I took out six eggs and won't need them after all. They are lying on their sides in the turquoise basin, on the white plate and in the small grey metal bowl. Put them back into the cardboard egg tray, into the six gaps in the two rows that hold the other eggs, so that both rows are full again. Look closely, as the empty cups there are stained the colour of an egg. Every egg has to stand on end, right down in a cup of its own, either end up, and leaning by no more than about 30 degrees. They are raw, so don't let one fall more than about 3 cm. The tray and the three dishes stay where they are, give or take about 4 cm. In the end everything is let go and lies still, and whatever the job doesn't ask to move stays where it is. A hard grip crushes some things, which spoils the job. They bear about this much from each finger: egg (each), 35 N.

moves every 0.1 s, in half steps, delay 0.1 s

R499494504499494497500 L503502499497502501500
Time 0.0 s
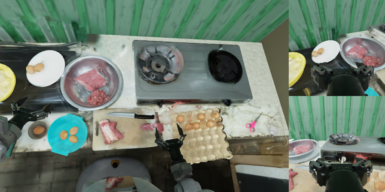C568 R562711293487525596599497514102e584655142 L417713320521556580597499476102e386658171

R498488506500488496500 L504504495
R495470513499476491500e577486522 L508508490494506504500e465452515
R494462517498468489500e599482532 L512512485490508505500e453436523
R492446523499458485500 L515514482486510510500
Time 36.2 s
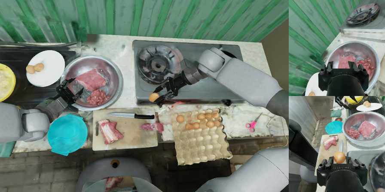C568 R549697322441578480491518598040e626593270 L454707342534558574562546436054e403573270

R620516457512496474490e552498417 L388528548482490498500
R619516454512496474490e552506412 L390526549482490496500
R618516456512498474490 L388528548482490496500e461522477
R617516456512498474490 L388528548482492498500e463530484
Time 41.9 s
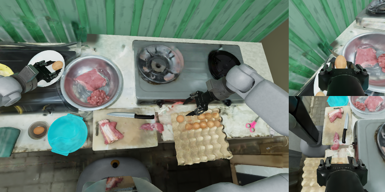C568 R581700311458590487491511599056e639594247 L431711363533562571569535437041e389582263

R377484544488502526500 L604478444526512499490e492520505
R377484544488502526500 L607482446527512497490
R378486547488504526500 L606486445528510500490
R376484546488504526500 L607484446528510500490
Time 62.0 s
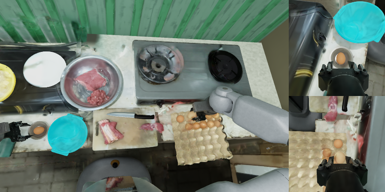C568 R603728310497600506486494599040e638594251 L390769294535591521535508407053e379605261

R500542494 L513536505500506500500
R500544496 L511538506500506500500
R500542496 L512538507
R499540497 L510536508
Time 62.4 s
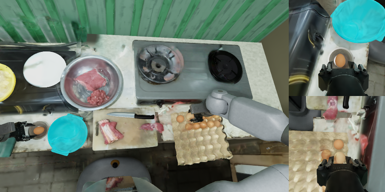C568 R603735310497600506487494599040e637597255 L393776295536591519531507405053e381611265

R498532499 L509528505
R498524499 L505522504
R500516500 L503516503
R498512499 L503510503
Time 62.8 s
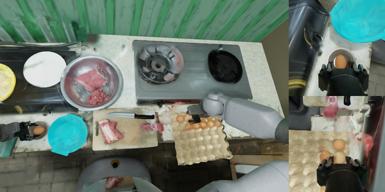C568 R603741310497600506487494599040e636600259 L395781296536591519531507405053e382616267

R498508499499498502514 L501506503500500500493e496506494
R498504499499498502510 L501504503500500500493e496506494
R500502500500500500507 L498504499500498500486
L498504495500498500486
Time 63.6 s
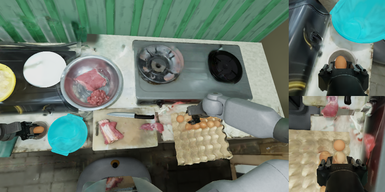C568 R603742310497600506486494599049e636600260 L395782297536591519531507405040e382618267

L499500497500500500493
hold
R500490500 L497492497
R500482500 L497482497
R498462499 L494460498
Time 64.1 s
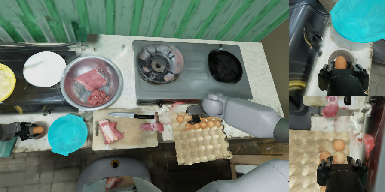C568 R603741310496600506486494599049e636600259 L395781297536591519531507405040e381616266

R499448497 L497442497
R489422500499500504500 L510420502505498498490
R481406499497502508500 L526406505510498497490
R466394505497502514506 L546396513513498494490
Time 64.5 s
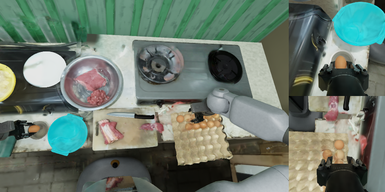C568 R602729310495600504487495599049e637595252 L394768297536591521532510406040e379605260

R456390503496500516506 L563390519515498493490e488416436
R440402512493502519507 L575390523520496492490e494422436
R423416518492502523500 L585392525521496491490
R410438531490502526500 L595402526522496491490
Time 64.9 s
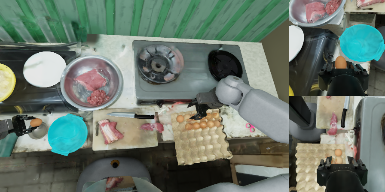C568 R591709310482598498489500599056e638590246 L405746303538586534535520408040e377589249

R399456537488502527500 L600410535527496491490
R392472539485504529500 L613426533528496489490e488492464
R387476541487504529500e469514572 L618436537529496490490e476520466
R387480539486504531500 L627438543533496486490
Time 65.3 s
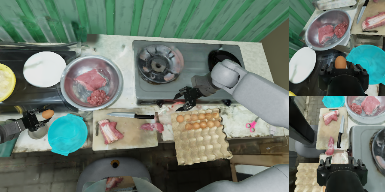C568 R569701317462592490491507599057e633589257 L424730311540576551539536415040e377584243

R383480540484502531500 L627440543535496487490
R385480541484502531500 L626442540533496486490
R383480540486504531500 L626442540533496486490
R385480541484504531500 L624440546534496489490
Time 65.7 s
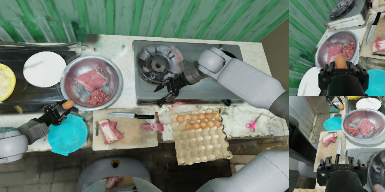C568 R545696324441579482491516598057e625593271 L448718322543558569545553428040e372596242

R383480540484504531500 L623442541532496488490
R384480542487504529500 L628442541532498488490e550564623
R385482539487504529500 L627446538532498488490e569568626
R400482535488502527500 L610452536528498489490
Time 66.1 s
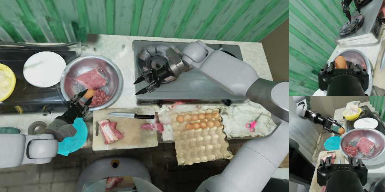C568 R520692332425561476490524596057e616601284 L472705332543535583552565445040e378611260

R414486530489502524500 L595460533524498492490
R442492523492502516500 L563472525517498494490
R463494514497502509500 L544482514510500495490e548514548
R484496509 L515492510e528500527
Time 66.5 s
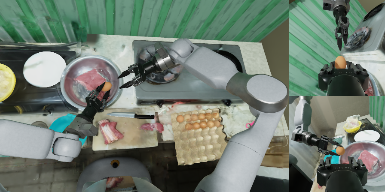C568 R505690336416548474487530595057e607609292 L489697338544520588556570456040e390620276

R494498504 L509496503
hold
hold
hold
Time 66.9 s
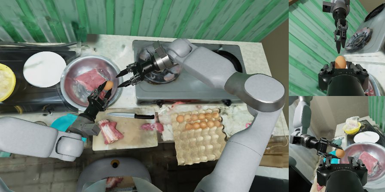C568 R503689337415547474487530595057e607610292 L490696339544519588557570457040e393620279

hold
R489506500
R478512496
R471516491
R467516490
R466518488
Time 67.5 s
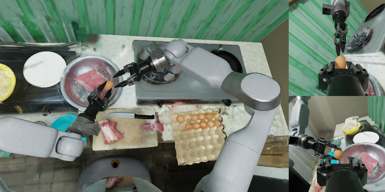C568 R499692337415547475488529595057e605611294 L490696339544519588557570457040e393620279

R468518484
R475514487
R481510489
R488506491
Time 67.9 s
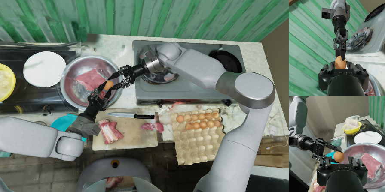C568 R494695336415547475488529595057e602613295 L490696339544519588557570457040e393620279

R492504493
R494502493497498501493
R495502496497498501493
R499502497500500500486
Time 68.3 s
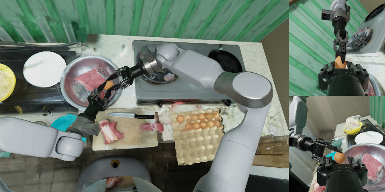C568 R492695335415546474487530595054e601613296 L490696339544519588557570457040e393620279

R500500500500500500486e495490502
R499500497500500500486e495490502
R501502496501498498486
R503502499500500500486
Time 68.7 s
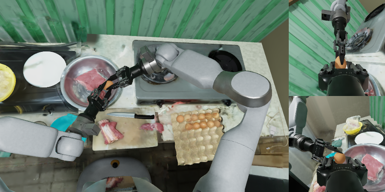C568 R492695335415546474487530595041e600613296 L490696339544519588557570457040e393620279

R503502499500500500493
R501502498500500500493 L500500500500500500515
R501502498500500500493 L500500500500500500515
L500500500500500500512
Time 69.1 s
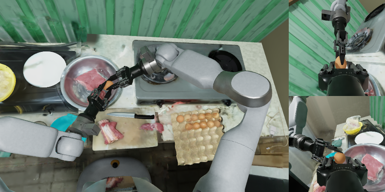C568 R492696334415546474487530595040e600613296 L490696339544519588557570457046e393620279

hold
hold
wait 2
R508494503 L498498493
R513492505 L494496487
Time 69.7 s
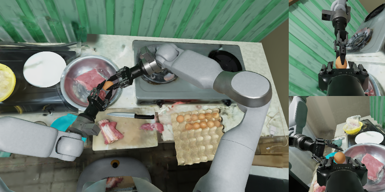C568 R492696334415546474487530595040e601612296 L490696339544519588557570457053e393620279

R532486505501500498490 L483496472
R547486505502498494490 L473496464
R572490495507498488490 L451498454
R585498482509498482490 L436496449
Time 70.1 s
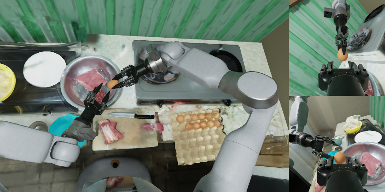C568 R499693335417549474487529595040e604609293 L486695334544518588557571458053e389619275

R601508463510498474490 L430502453
R609518448512496468490 L434502461
R615522438515494465490 L448502474
R613524435515494465490 L463502484
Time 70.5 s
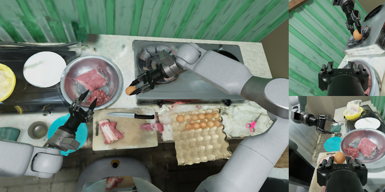C568 R521696328429567477490522597040e615598284 L472694326544518588557570457053e379615263

R612522435513494464490 L486500493
R613524435513494464490 L495502496e488508481
R613522435514494467490e550472423 Le490510486
R614524433514496467490e551482419
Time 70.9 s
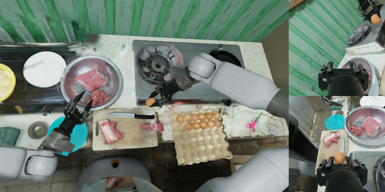C568 R545701316450585483490514599040e624589270 L469694324543518588557570457053e376613257

R610524434515496465490
R610522434515494465490
R606528439514494469490
R602538444511496470490
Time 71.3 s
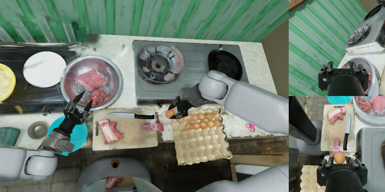C568 R568705304474596493489505599040e633586254 L469694324543518588557570457053e375614257

R591558457510496474490
R582572468508498477490
R568580478504500484490
R552582485502500488490
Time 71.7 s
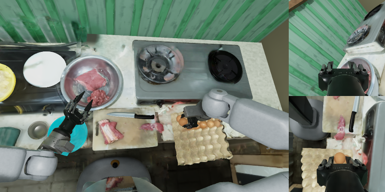C568 R586717298492600500487499599040e636587248 L469695324544519588557570457053e375614257

R538562495501500492490
R527542495
R516520502e492496516
R508508503e491492512
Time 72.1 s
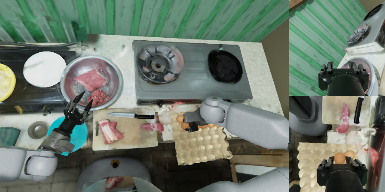C568 R592728296496600501486499599040e636591252 L469695324544519588557570457053e375614257

R506502502
R505500504
R503500503
R504500501
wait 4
R502514501
R502528501503500499490
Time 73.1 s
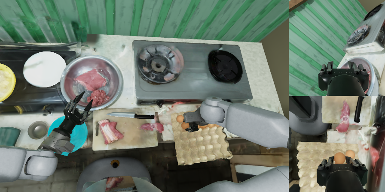C568 R593729296496600501486499599040e635590253 L469694324544519588557570457053e375614257

R501538498
R501540498
R503538499e488512534
R501538498e485512535
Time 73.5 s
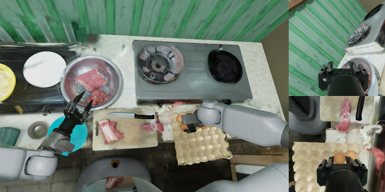C568 R593736296497600502487497599040e635594257 L469695324544519588557570457053e375614257

R501530498
R499524497
R497514501
R498512499
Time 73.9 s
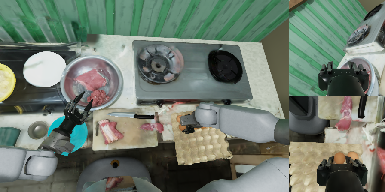C568 R593741296497600502486498599040e633596262 L469695324544519588557570457053e375614257

R497506501500500500514
R497504501500500500510e488494515
R497502501500500500507e489492513
hold
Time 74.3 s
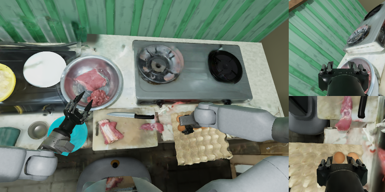C568 R593743296497600502487498599049e632596263 L469695324544519588557570457053e375614257

hold
hold
R498490499
R498482499
R501464498
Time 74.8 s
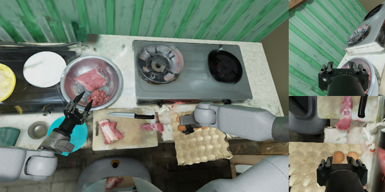C568 R593742297497600502486498599049e632594263 L469695324544519588557570457053e375614257

R503450497
R523438502
R541434504
R573438510500500500507e510454431
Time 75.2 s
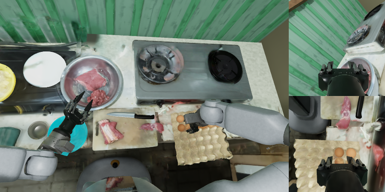C568 R597731296497600501486498599049e633588255 L469695324544519588557570457053e375614257

R593444513502500501506e509460431
R617448518503502499509
R623452518501502498506
R629452520501502498509
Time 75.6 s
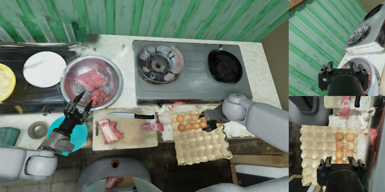C568 R615721298496600501485499599057e635580243 L469695324544519588557570457053e375614257

R630452518503504499506
R615458517503504499507
R601462514501502498505
R571474511501502498505
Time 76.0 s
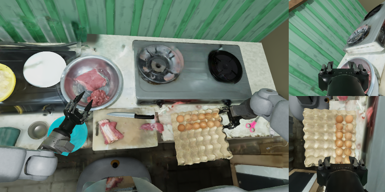C568 R638712301496600501485498599066e635577236 L469695324544519588557570457053e375614257

R550482508e504504489
R523492502e505506491
R508496501
hold
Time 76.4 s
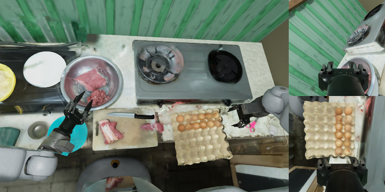C568 R646709302497600502486498599069e636578234 L469695324544519588557570457053e375614257

hold
hold
hold
hold
